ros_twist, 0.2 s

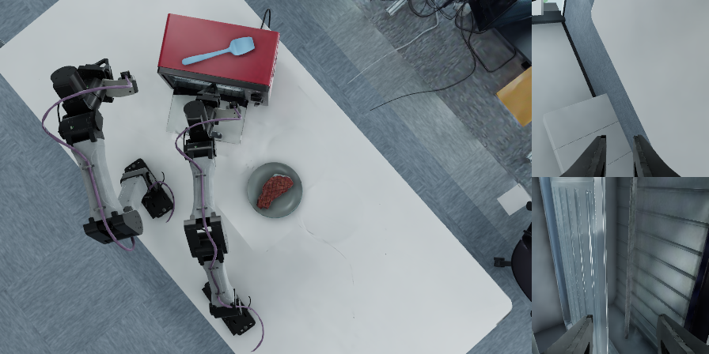R 351 342 125, 60 61 -51, -35 -37 -86, 36. L 149 510 308, 50 64 -58, -38 -44 -81, 15. Camera 286 -36 1358, 3 6 -100, 81 -58 0

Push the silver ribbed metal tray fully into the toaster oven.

right_twist: {linear: {x: -0.019, y: -0.018, z: 0.009}, angular: {x: -0.02, y: 0.00, z: 0.01}}
right_gripper: {position: 0.036}
left_twist: {linear: {x: 0.000, y: 0.000, z: 0.000}, angular: {x: 0.00, y: 0.00, z: 0.00}}
left_gripper: {position: 0.015}
